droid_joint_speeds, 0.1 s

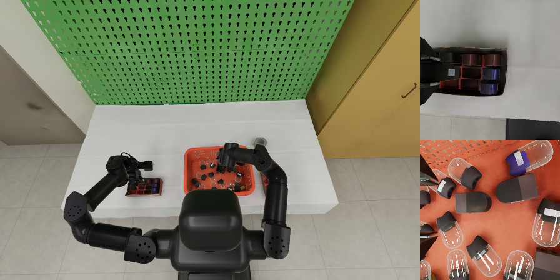R joints -95 -12 127 -77 106 -37 -26, 504 -38 114, 5 25 -97, -99 13 -2, 53. L joints -113 81 -130 -107 8 26 -71, 391 446 193, -4 -3 -100, -100 -6 4, 22. Camera -89 -21 1403, 53 3 -85, 1 -100 -2

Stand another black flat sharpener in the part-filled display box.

[0.25, -0.03, -0.20, 0.16, 0.37, -0.05, -0.15, 0.48, 0.05, 0.02, -0.06, 0.09, -0.02, -0.15, 0.13, 1.00]
